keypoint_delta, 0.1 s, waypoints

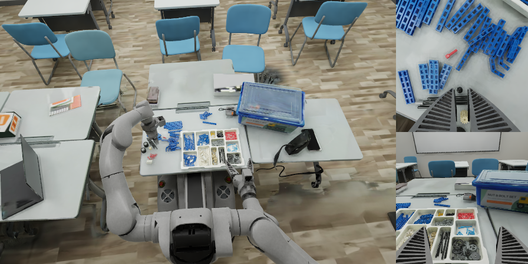R 188 1112 502, -7 37 93, 100 3 7, 119. L -305 1236 696, 1 100 -1, 56 -1 -83, 20. Camera 1271, -2 85 53, 100 3 0

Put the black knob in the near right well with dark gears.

L499509500496500505501499497
